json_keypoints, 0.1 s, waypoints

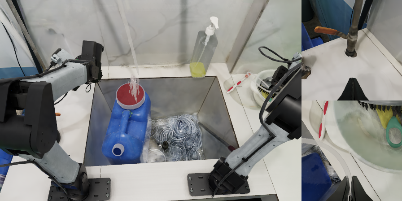R 295 -467 144, 31 15 -94, -52 -80 -30, 5. L 386 302 160, 44 74 -50, 87 -49 6, 0. Camera -117 0 721, 55 -2 -83, -5 -100 0
{"right": {"points": [258.1, -484.6, 257.1, 301.6, -456.8, 148.1, 288.7, -476.9, 140.6]}, "left": {"points": [332.3, 213.0, 220.9, 394.4, 296.9, 160.8, 376.9, 306.7, 159.7]}}

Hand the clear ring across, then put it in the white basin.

{"right": {"points": [282.4, -563.1, 254.4, 293.1, -545.6, 135.7, 283.1, -562.8, 133.9]}, "left": {"points": [386.4, 269.0, 193.9, 406.6, 381.2, 155.1, 386.7, 383.1, 155.4]}}
